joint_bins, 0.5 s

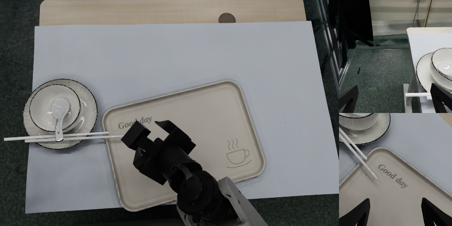R joints 8 -32 20 121 4 -52 26, 465 -115 123, 56 39 -73, 72 -67 18, 63. L joints -31 4 4 -125 4 25 1, 444 254 147, 93 -1 -36, -1 -100 -1, 89. Camera 392 -118 701, 21 -7 -98, -6 -100 6

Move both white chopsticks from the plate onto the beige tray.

76 132 165 102 201 124 236 147 128 128 128 128 128 128 128 253
